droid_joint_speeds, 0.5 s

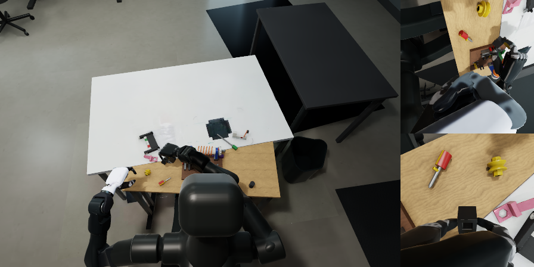R joints -70 11 47 48 -39 -6 32, 475 217 69, -20 22 -95, 50 86 10, 25, tips -22 105 164, -24 150 180, -27 98 112, -47 103 114, -64 103 107. L joints 0 49 33 -39 17 16 -55, 328 337 195, 16 -72 -68, 96 -5 28, 25, tips 47 110 158, 49 160 162, 42 111 103, 62 113 95, 77 117 89. Camera -90 27 1272, 52 -1 -85, -1 -100 0

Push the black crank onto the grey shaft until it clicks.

[-0.05, -0.16, -0.25, -0.14, 0.49, -0.05, 0.11, 1.00, 0.000, 0.000, 0.000, 0.000, 0.000, 0.000, 0.000, 0.000, 0.000, 0.000, 0.000, 0.000, 0.000, 0.000, 0.000, 0.00, 0.00, 0.00, 0.00, 0.00, 0.00, 0.00, 0.59, 0.000, 0.000, 0.000, 0.000, 0.000, 0.000, 0.000, 0.000, 0.000, 0.000, 0.000, 0.000, 0.000, 0.000, 0.000]
